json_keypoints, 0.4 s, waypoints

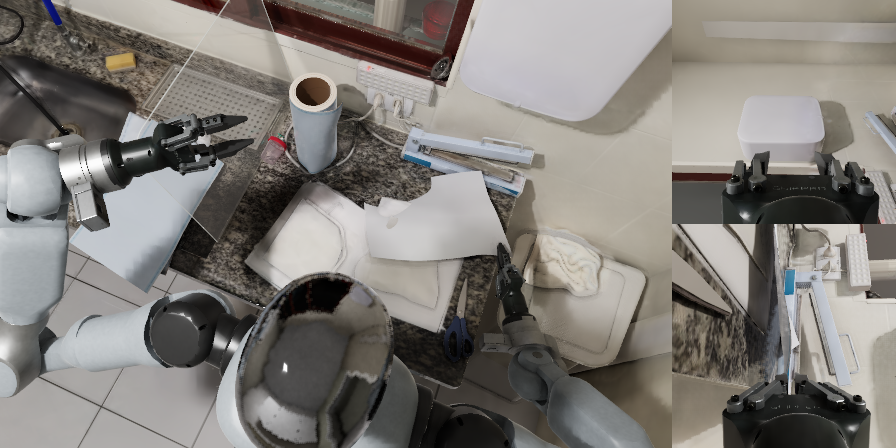R 448 -244 53, 90 41 -17, 15 7 99, 8. L 264 236 503, 62 -78 1, 0 0 -100, 54. Camera -45 -36 1076, 36 15 -92, 38 -92 0
{"right": {"points": [340.8, -292.8, 72.6, 446.2, -244.5, 38.6, 450.5, -242.6, 66.4]}, "left": {"points": [188.5, 329.8, 502.8, 263.6, 236.0, 466.3, 263.4, 236.3, 540.6]}}

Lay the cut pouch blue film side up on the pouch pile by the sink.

{"right": {"points": [339.0, -294.0, 70.3, 445.8, -245.3, 43.4, 448.3, -244.0, 63.2]}, "left": {"points": [188.2, 329.8, 503.3, 263.3, 236.1, 467.0, 263.7, 236.6, 540.1]}}
